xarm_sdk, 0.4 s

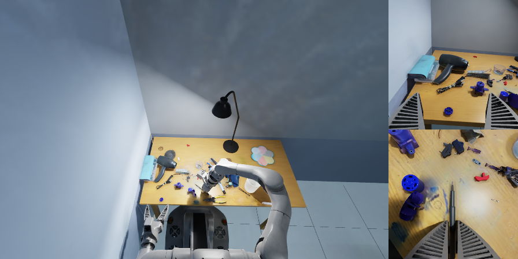R 483 -20 20, 13 16 -98, 80 -60 0, 12. L 311 271 151, 93 -1 -37, 2 -100 8, 112. Camera -68 74 1279, 67 -1 -74, 2 -100 3
right.set_servo_cartesian([483.0, -19.9, 19.7, 179.8, -11.7, 53.0])
right.set_gripper_position(88)
left.set_servo_cartesian([310.9, 270.6, 151.5, 167.6, -67.5, 12.6])
left.set_gripper_position(791)

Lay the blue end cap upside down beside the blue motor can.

right.set_servo_cartesian([482.3, -19.4, 19.7, 180.0, -11.8, 53.0])
right.set_gripper_position(184)
left.set_servo_cartesian([314.7, 271.1, 145.1, 167.9, -69.0, 12.3])
left.set_gripper_position(724)
